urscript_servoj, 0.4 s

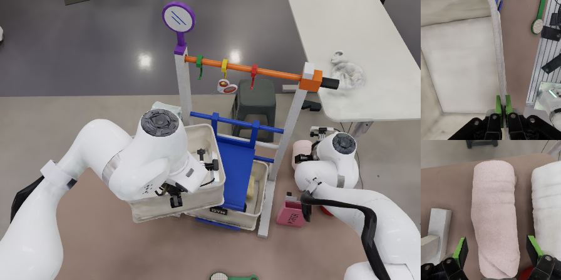R joints 41 4 -42 -127 2 150 2, 621 -412 113, 34 -2 -94, -5 -100 0, 86. L joints -63 -11 16 -90 5 81 34, 358 82 423, 3 0 -100, -98 -19 -3, 6. Camera 3 -10 1233, 55 0 -84, -1 -100 0
servoj([0.7173, 0.0766, -0.7388, -2.2100, 0.0428, 2.6132, 0.0405]) # right
rq_move(2) # right
servoj([-1.0953, -0.1957, 0.2846, -1.5758, 0.0942, 1.4166, 0.5927]) # left
rq_move(236) # left

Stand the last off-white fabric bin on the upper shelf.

servoj([0.7173, 0.0777, -0.7380, -2.2093, 0.0390, 2.6132, 0.0433]) # right
rq_move(0) # right
servoj([-1.1216, -0.0342, 0.2841, -1.3968, 0.0419, 1.3923, 0.7724]) # left
rq_move(255) # left
